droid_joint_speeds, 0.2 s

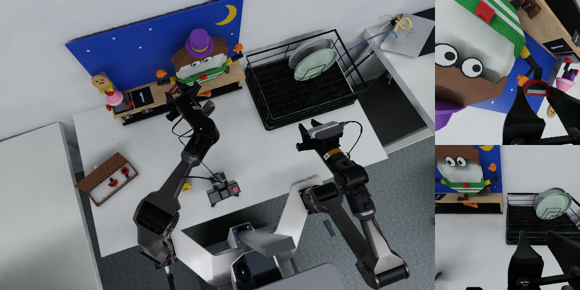R joints 0 29 -32 0 35 0, 217 -291 269, 88 1 -47, 2 -100 2, 35. L joints -47 107 -95 69 60 67, 454 78 301, 90 23 -37, -38 83 -41, 43. Camera 23 72 1080, 26 -8 -96, -32 -95 0

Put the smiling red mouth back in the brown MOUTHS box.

[0.00, 0.00, 0.00, 0.00, 0.00, 0.00, 0.66, 0.16, -0.16, 0.18, -0.17, 0.03, -0.23, 1.00]
